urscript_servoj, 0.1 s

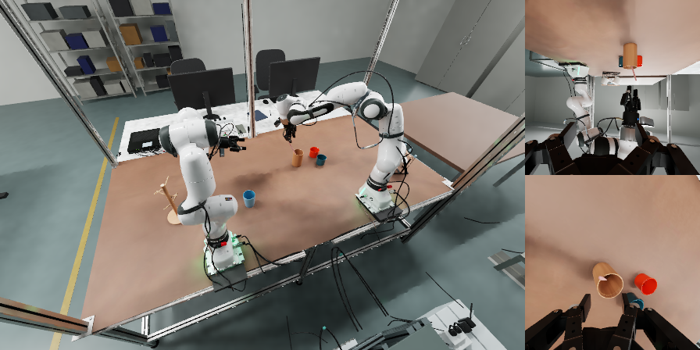R joints 28 24 18 -91 -22 101 20, 495 -150 253, 4 -31 -95, 54 -79 29, 51. L joints -7 10 1 -127 -78 94 -44, 463 212 324, -19 -96 -20, 98 -19 0, 89. Camera -558 478 1093, 66 -25 -71, -35 -94 0
servoj([0.4889, 0.4179, 0.3185, -1.5874, -0.3785, 1.7655, 0.3440]) # right
rq_move(111) # right
servoj([-0.1303, 0.1667, 0.0203, -2.2119, -1.3598, 1.6427, -0.7731]) # left
rq_move(1) # left

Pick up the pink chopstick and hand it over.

servoj([0.5137, 0.4699, 0.3240, -1.4865, -0.3811, 1.6924, 0.3251]) # right
rq_move(112) # right
